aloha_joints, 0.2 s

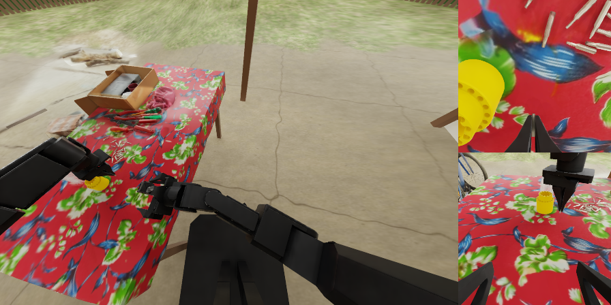R joints -9 -7 62 -88 -7 21 25, 309 294 92, 10 96 -27, 99 -11 0, 83. L joints 6 -61 -19 94 84 70 -66, 405 502 38, -2 -2 -100, 86 -51 0, 3. Torso joints 71. Base. Camera 217 26 521, 51 1 -86, 1 -100 0
[0.107, -1.063, -0.332, 1.632, 1.471, 1.222, -1.152, 0.03, -0.154, -0.128, 1.084, -1.532, -0.128, 0.363, 0.428, 0.83, 0.071, 0.000, 0.000, 0.000]

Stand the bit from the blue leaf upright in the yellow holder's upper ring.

[0.091, -1.178, -0.322, 1.725, 1.497, 1.166, -1.193, 0.00, -0.154, -0.128, 1.084, -1.532, -0.128, 0.363, 0.428, 0.82, 0.071, 0.000, 0.000, 0.000]
